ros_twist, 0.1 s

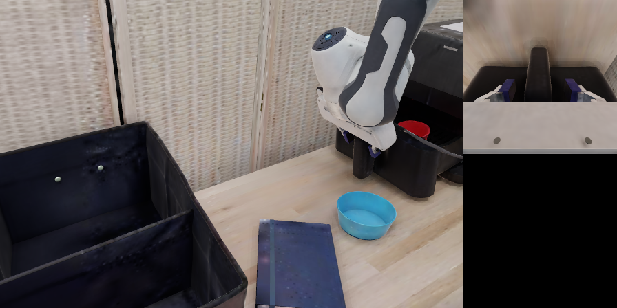R 461 -210 97, -3 -48 -88, 100 -5 -1, 69. Camera -88 508 551, 73 -47 -50, -54 -84 2

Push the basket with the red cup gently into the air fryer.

twist: {linear: {x: 0.000, y: 0.000, z: 0.000}, angular: {x: 0.00, y: 0.00, z: 0.00}}
gripper: {position: 0.070}
